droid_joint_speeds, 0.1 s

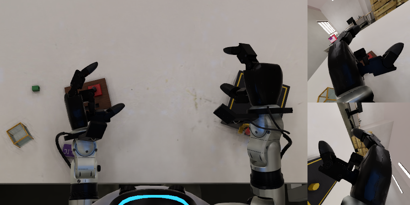R joints 1 -33 -8 -25 -25 11 9, 329 -172 174, 60 52 -61, 72 -1 70, 68, tips 1 45 133, -2 125 129, -40 44 61. L joints 11 -2 -1 -8 17 -10 14, 320 94 114, 58 -81 -1, -71 -50 -49, 94, tips -11 -29 130, -12 -142 133, -41 -42 56. Camera 0 -15 874, 34 0 -94, -2 -100 -1

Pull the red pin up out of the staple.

[0.31, -0.34, -0.18, -0.05, -0.29, -0.22, -0.03, 0.38, 0.002, 0.009, 0.000, 0.000, 0.000, 0.000, 0.000, 0.000, 0.000, 0.00, 0.00, 0.00, 0.00, 0.00, 0.00, 0.00, 0.00, 0.000, 0.000, 0.000, 0.000, 0.000, 0.000, 0.000, 0.000, 0.000]
